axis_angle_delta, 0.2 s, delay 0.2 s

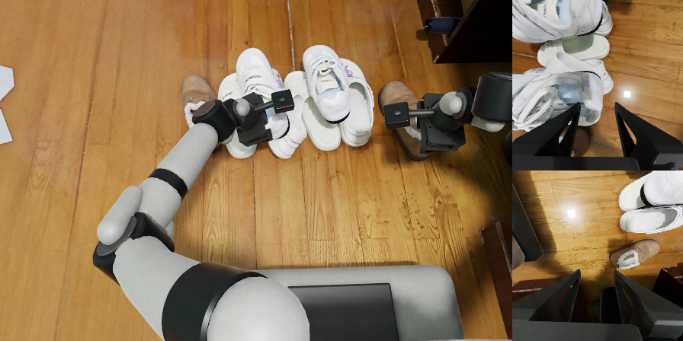R 424 -198 272, 6 1 -100, 99 -10 6, 53. L 528 115 156, 16 -47 -87, -98 -18 -9, 55. Camera 75 167 977, 39 -3 -92, -5 -100 1

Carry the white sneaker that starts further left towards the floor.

right position: 0.0 0.0 0.0; rotation: -0.82 -0.22 -0.53 0.1; gripper: 5.4
left position: 0.4 -0.5 -0.9; rotation: 0.70 -0.69 -0.18 0.8; gripper: 5.6
